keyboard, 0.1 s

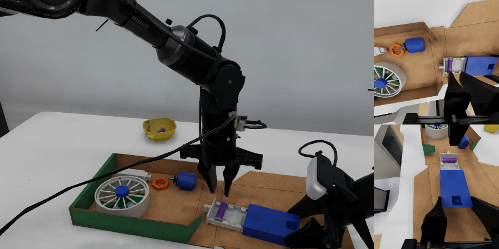R 194 411 407, -66 71 24, 35 0 94, 64. L 64 360 456, 8 100 5, 94 -6 -34, 21. Camera 435, 0 45 89, 100 0 0

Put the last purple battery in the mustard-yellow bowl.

R> x40 L> x1
